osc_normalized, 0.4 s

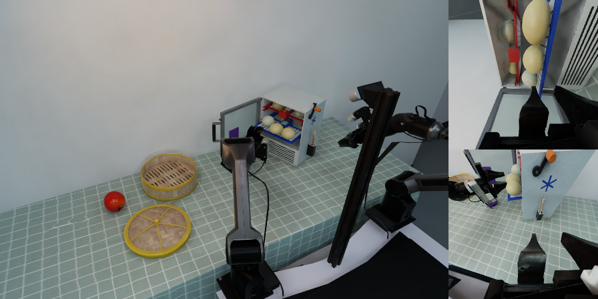R 224 -254 202, 72 19 -66, 26 -96 0, 52. L 474 -47 144, 50 -87 6, 3 -5 -100, 41. Camera -441 580 841, 73 -37 -58, -45 -89 0

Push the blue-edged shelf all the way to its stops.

[0.000, 0.000, 0.000, 0.000, 0.000, 0.000, -0.06, 0.045, -0.095, 0.008, 0.005, 0.001, 0.005, 0.19]
